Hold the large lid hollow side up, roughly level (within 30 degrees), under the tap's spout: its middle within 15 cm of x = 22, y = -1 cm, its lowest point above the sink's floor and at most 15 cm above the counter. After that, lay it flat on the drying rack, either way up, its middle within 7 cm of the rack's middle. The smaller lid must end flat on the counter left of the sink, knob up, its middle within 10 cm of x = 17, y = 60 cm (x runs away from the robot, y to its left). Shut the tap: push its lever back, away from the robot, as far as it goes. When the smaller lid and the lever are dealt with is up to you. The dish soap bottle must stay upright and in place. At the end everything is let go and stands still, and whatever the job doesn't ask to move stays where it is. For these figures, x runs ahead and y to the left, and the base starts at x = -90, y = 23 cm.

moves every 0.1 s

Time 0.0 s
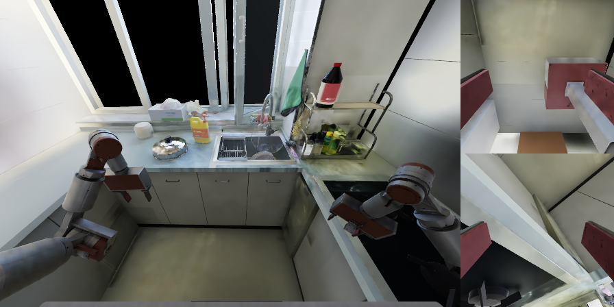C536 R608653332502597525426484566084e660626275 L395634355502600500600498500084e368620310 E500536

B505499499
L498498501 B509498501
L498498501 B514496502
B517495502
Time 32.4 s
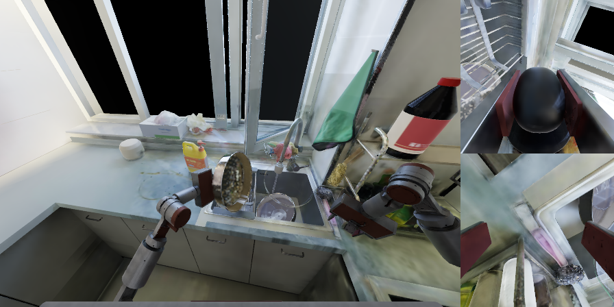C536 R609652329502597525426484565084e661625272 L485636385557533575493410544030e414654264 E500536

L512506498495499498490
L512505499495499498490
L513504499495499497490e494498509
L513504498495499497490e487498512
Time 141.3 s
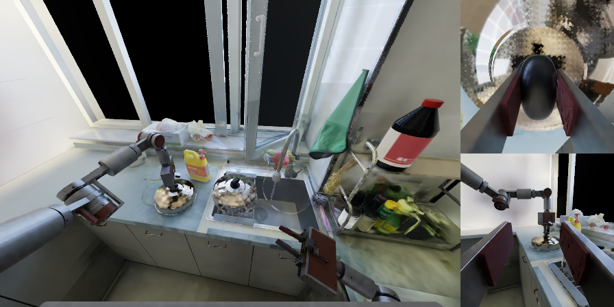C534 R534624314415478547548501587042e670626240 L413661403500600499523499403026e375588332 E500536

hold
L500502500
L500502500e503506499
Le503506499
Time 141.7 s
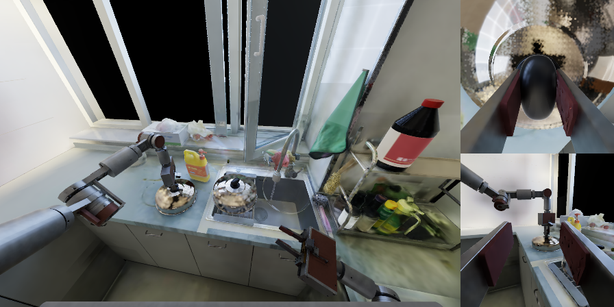C534 R534624314415478547548501587042e670626240 L414661403501600500523499403026e376590332 E500536

hold
hold
hold
L500500500500500500527
L500500500500500500527
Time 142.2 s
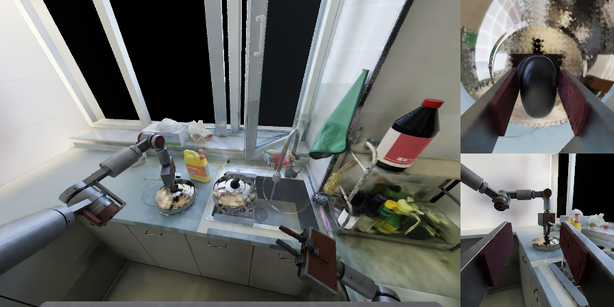C534 R534624314415478547548501587042e670626240 L413662403501600499523499403043e376590332 E500536

L500500500500500500517
hold
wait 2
L500496500
L500492500
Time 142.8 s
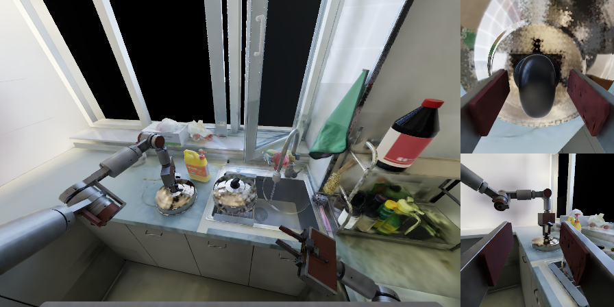C534 R534624314415478547548501587042e670626240 L413661403501600499523499403052e376590332 E500536

L500489500
L500486500
L500485500
L500489500
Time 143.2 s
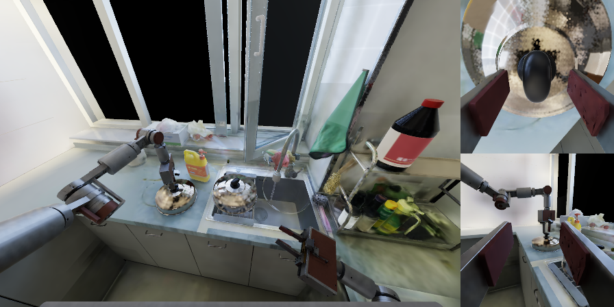C534 R534624314415478547548501587042e670626240 L413656403500600499523499403052e375588332 E500536

L500489499
L499487497
L499486496
L499486496
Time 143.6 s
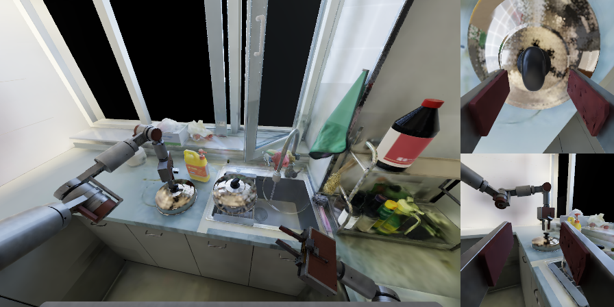C534 R534624314415478547548501587042e670626240 L413651402500600499523499403052e374587332 E500536

L499486496
L500491497
L499492495e500504499
L499489493e498505498
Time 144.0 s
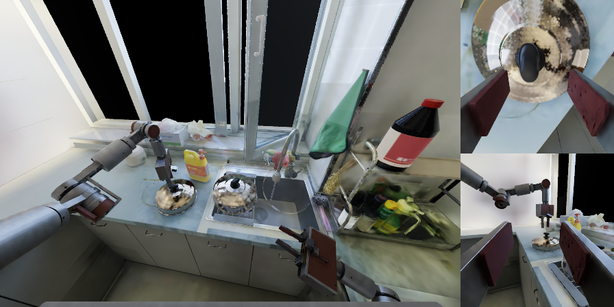C534 R534624314415478547548501587042e670626240 L413646400500600499523499403052e372586332 E500536

L499488493
L499489492
L499489492
L498488492
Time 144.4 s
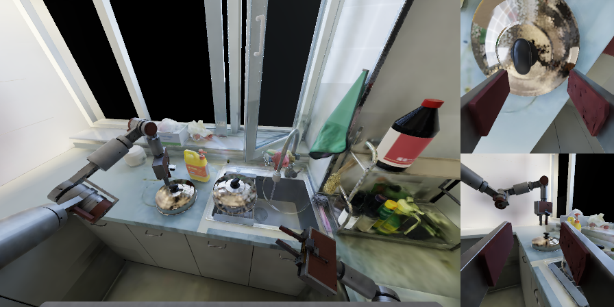C534 R534624314415478547548501587042e670626240 L412641396500600499523499403052e370587331 E500536

L499491494
L499492494
L498490492
L498489491
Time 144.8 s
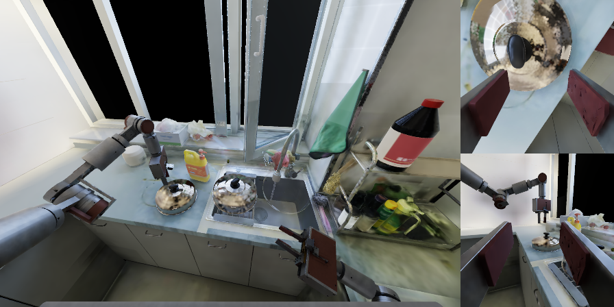C534 R534624314415478547548501587042e670626240 L411638394500600499523499403052e368587331 E500536

L498489491e499504498
L498489492e500504498
L499494496
L500494495
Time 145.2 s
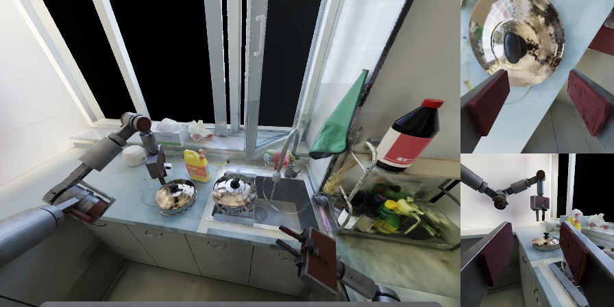C534 R534624314415478547548501587042e670626240 L411633390500600499523499403052e367588330 E500536

L499491493
L499495496
hold
hold
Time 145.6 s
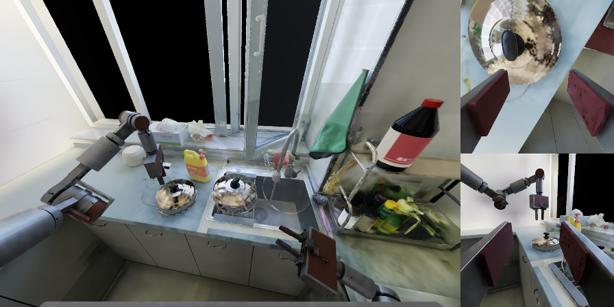C534 R534624314415478547548501587042e670626240 L411632389500600499523499403052e367588330 E500536

hold
hold
hold
hold
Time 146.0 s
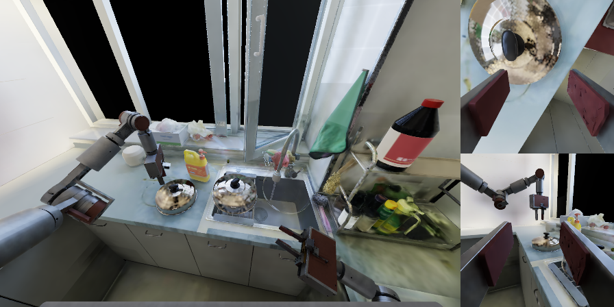C534 R534624314415478547548501587042e670626240 L411632389500600499523499403052e367588330 E500536

hold
hold
hold
hold
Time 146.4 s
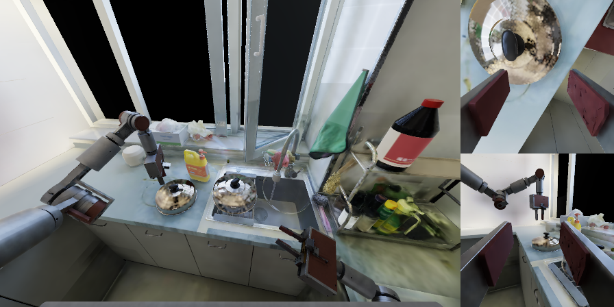C534 R534624314415478547548501587042e670626240 L411632389500600499523499403052e367588330 E500536

hold
hold
hold
hold
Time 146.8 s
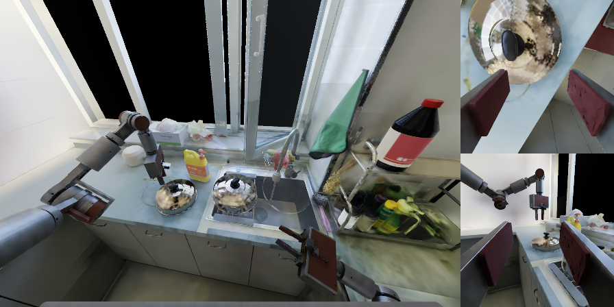C534 R534624314415478547548501587042e670626240 L411632389500600499523499403052e367588330 E500536

done
